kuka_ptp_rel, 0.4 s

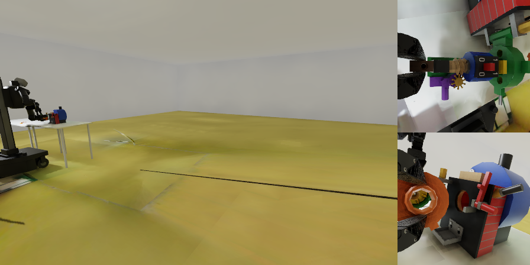R joints 23 -55 48 -110 -103 -25 32, 280 -131 130, 78 61 -13, 5 -26 -96, 51. L joints -42 59 -61 -98 5 7 -69, 382 192 122, -16 -48 -86, -94 33 -1, 18. Camera -1644 -3842 562, 90 38 -21, 39 -92 0

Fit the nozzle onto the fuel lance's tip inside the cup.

R: PTP_REL {A1 -7.06, A2 13.40, A3 0.85, A4 15.51, A5 2.93, A6 7.76, A7 13.43}
R: GRIP(10.3)
L: GRIP(3.8)
